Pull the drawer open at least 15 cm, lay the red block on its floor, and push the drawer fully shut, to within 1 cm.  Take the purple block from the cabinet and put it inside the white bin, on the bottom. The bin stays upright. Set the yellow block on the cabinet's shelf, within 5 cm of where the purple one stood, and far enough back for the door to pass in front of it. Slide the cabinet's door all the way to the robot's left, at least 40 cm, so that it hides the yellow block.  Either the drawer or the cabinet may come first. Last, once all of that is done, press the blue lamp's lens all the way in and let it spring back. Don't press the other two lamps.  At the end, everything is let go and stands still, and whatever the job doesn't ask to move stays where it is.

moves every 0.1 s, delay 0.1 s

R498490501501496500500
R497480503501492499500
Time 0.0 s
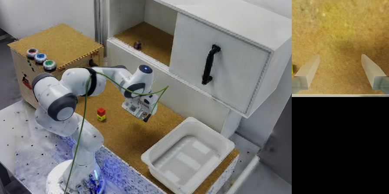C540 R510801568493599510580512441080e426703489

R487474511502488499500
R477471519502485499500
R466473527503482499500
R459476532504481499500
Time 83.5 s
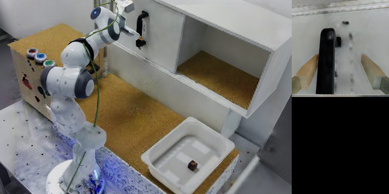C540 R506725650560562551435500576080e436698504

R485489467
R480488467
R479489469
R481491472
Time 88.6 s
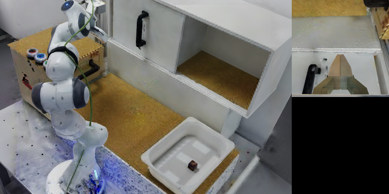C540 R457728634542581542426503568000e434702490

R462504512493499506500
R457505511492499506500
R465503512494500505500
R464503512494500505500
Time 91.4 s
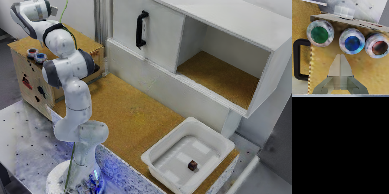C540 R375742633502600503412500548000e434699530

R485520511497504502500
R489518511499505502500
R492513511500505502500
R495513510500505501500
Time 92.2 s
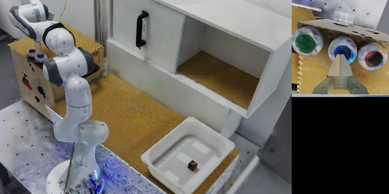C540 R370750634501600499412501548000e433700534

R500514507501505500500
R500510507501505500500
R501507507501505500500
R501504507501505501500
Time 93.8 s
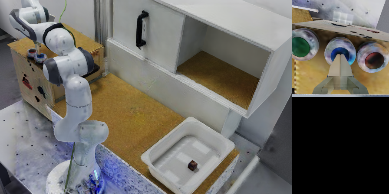C540 R369753634500600499414501551000e433700535

R503500504
R503500504
R503500504
R503500504
R503500504
R502500503
R502500502
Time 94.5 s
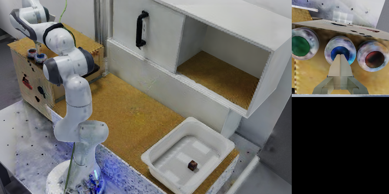C540 R369753635500600499414500552000e433700535

hold
hold
hold
R500503501
R500506501
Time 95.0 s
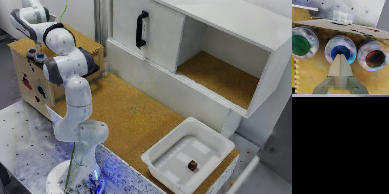C540 R370754635500600500414501552000e433700535

R500509500
R501510500
R501511499
R501511498
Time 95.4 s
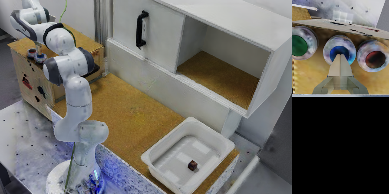C540 R369756636500600500414500551000e433700535

R501511498
R502511498
R502511498
R502512498
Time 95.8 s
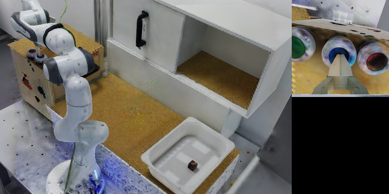C540 R369757636500600500414500551000e433700535

R502515497
R500500500
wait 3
R500502500
R500504500
R500494500
R499484500
R499462499
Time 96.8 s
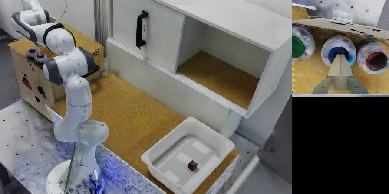C540 R369757637500600501414500552000e433701536

R499442499
R498438499
R496443501
R496465502
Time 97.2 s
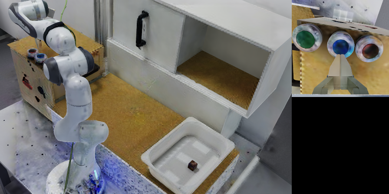C540 R370743636501600501415500552000e433701537

R495484502
R495497502
R496501500
R497500499
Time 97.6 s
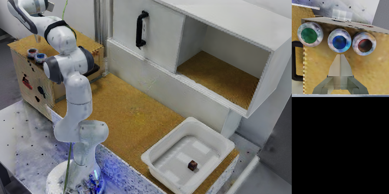C540 R370737637500600501415500552000e432702540

R498498497
R498497497
R498497496
R498497496
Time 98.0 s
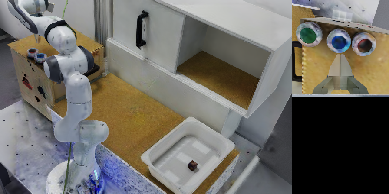C540 R369737637500600501415500552000e432702541

R498497496
R499498496
R499498497
R499498497
R499498497
R499498497
R499498497
R499498497
R499498499
hold
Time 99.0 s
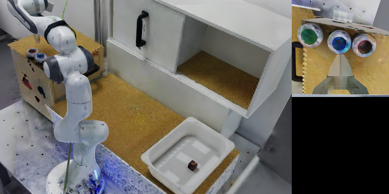C540 R369736636501600500414501551000e432702541

hold
hold
R500500500500500501540
R500500500500500501540
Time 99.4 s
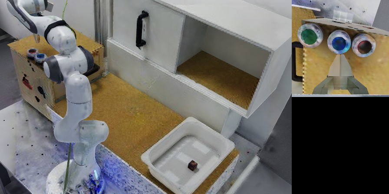C540 R369736636501600500414501552011e432703542

R500500499500500501540
R499500499500500501540
R499500499500500501535
R499500499500500501520
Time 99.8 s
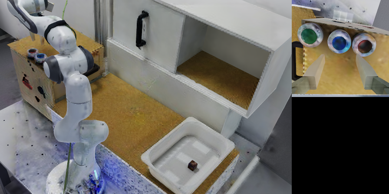C540 R369736637501600500414501552073e432703542

R499500499500500501506
hold
hold
hold
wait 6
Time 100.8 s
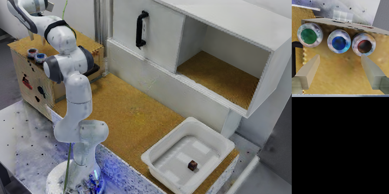C540 R369736637500600500414500552079e432703542

hold
hold
hold
hold
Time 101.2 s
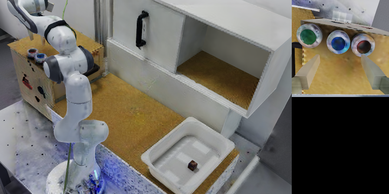C540 R369736636500600500414500552079e432703541

hold
hold
hold
hold
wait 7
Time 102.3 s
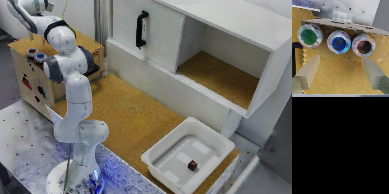C540 R369736636500600500415500552079e432702541

hold
hold
hold
hold
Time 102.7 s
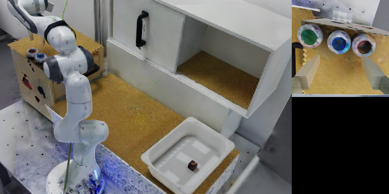C540 R369736636500600500415500552079e432702541

hold
hold
hold
hold
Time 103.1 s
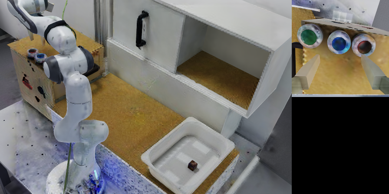C540 R369736636500600500415500552079e432702541

hold
hold
hold
hold
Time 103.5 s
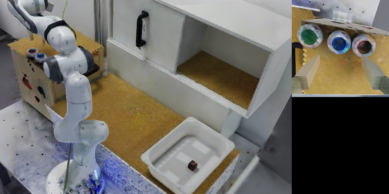C540 R369736636500600500414500552079e432702541

done
